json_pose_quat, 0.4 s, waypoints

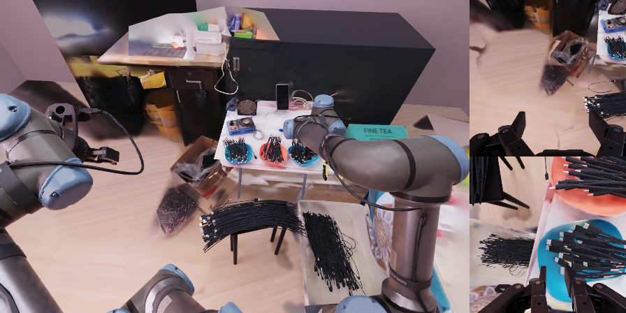R 693 -382 62, -1 0 -100, 100 9 -1, 29. L 370 366 426, 49 2 -87, 2 -100 -1, 88. Camera -83 16 921, 68 -4 -74, -5 -100 0
{"right": {"position": [0.693, -0.382, 0.062], "rotation": [0.004, -0.675, -0.738, 0.003], "gripper": 0.029}, "left": {"position": [0.370, 0.366, 0.426], "rotation": [0.008, -0.967, -0.008, -0.255], "gripper": 0.088}}

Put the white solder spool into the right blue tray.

{"right": {"position": [0.782, -0.350, 0.102], "rotation": [-0.007, -0.821, -0.570, -0.032], "gripper": 0.050}}
